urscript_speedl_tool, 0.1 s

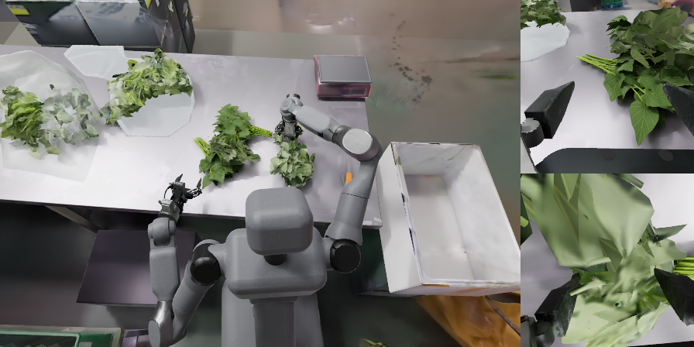R 135 1170 842, 4 97 25, -99 1 12, 78. L -316 1120 582, 20 29 94, 98 2 -21, 88. Camera 1251, 0 88 47, 100 1 0

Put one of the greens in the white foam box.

speedl(in_tool([-0.013, -0.008, -0.061, 0.01, 0.03, 0.00]), a=5) # right
rq_move(42) # right
speedl(in_tool([0.000, 0.000, 0.000, 0.00, 0.00, 0.00]), a=5) # left
rq_move(0) # left
